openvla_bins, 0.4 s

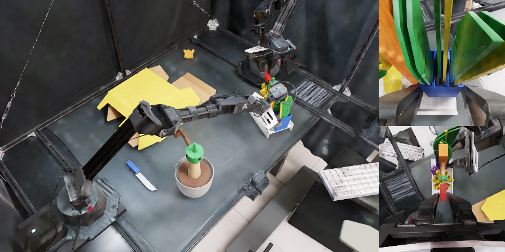R 290 -197 1121, 18 89 42, -93 29 -21, 18. L 320 -28 1105, 69 21 70, 37 73 -58, 50. Camera 918, 0 -63 -78

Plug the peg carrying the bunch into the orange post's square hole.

129 130 127 128 128 128 0 128 129 129 128 127 130 31
